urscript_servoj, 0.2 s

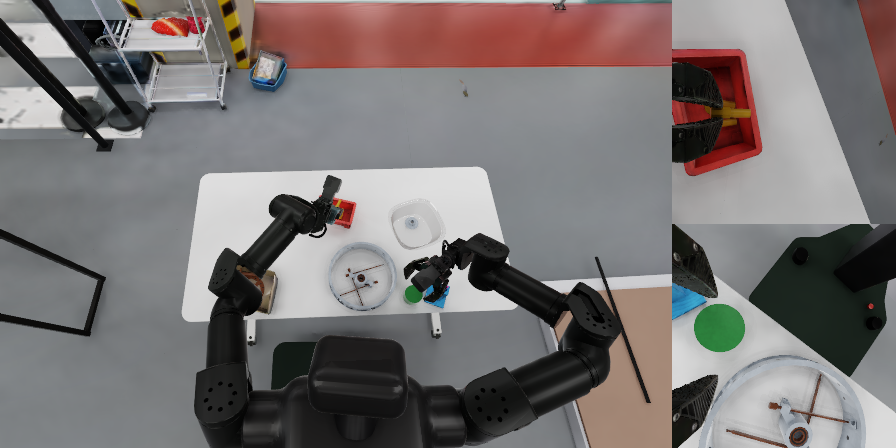R joints -80 -71 103 -110 -4 -3 64, 331 -246 87, -18 27 -95, 80 60 2, 79. L joints -63 14 -59 -62 70 55 22, 639 13 85, 51 -26 -82, -44 -90 0, 12. Camera 69 41 1227, 41 -2 -91, -2 -100 2
servoj([-1.3972, -1.2435, 1.7972, -1.9241, -0.0688, -0.0520, 1.1161]) # right
rq_move(41) # right
servoj([-1.1003, 0.2368, -1.0253, -1.0883, 1.2259, 0.9664, 0.3897]) # left
rq_move(222) # left

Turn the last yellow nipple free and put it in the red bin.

servoj([-1.3898, -1.2850, 1.7969, -1.9676, -0.1043, 0.0142, 1.0978]) # right
rq_move(29) # right
servoj([-1.0986, 0.2345, -1.0203, -1.0870, 1.2210, 0.9683, 0.3895]) # left
rq_move(255) # left
